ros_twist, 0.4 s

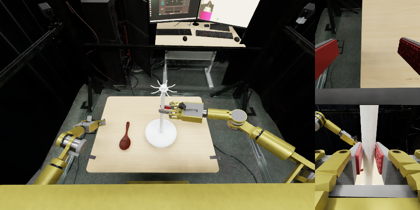R 480 -28 309, 28 94 -22, 96 -29 -1, 19. L 556 405 82, 72 0 -70, -1 -100 0, 83. Base. Camera 62 1 880, 61 0 -79, -1 -100 0

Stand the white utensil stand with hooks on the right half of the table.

right_twist: {linear: {x: -0.017, y: -0.050, z: -0.002}, angular: {x: -0.02, y: 0.01, z: 0.03}}
right_gripper: {position: 0.000}
left_twist: {linear: {x: -0.007, y: -0.016, z: -0.001}, angular: {x: 0.00, y: 0.10, z: 0.00}}
left_gripper: {position: 0.083}
cmd_vel: {linear: {x: 0.000, y: 0.000}, angular: {z: 0.000}}
